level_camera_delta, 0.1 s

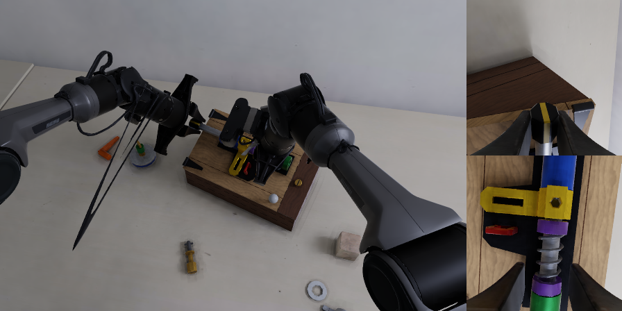R 69 555 424, -7 92 38, 39 -32 86, 33. L -80 574 512, 49 80 35, 39 -56 73, 20. Camera 697, 0 80 60, 100 0 0

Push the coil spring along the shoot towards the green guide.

R500495497500500500499 L500500500500500500480
